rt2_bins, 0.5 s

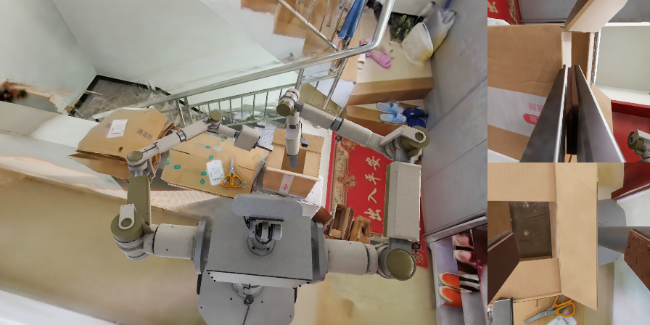R 421 -139 377, -26 -22 -94, -96 17 23, 84. L 529 -43 260, -13 -95 -29, -4 -29 96, 0. Camera -161 49 1360, 48 2 -88, 9 -100 2

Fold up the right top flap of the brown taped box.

0 144 122 109 114 117 130 0 128 128 128 128 128 128 255
